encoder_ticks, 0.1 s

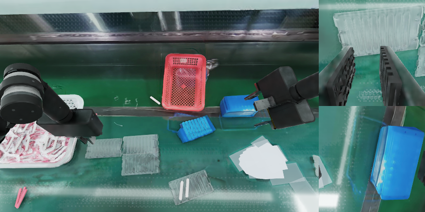R joints -60 50 71 -104 59 97 -76, 524 -358 126, 21 27 -94, 93 22 28, 80. L joints -114 -92 143 -106 -26 117 -63, 439 163 88, -4 -9 -100, -3 -100 9, 20. Camera 229 -85 619, 53 4 -84, 2 -100 -4
1361,2619,2852,864,2715,3155,1180,80,752,1003,3670,844,1755,3381,1337,20

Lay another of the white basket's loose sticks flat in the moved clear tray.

1355,2623,2848,865,2719,3158,1182,80,726,1070,3616,787,1727,3421,1359,19
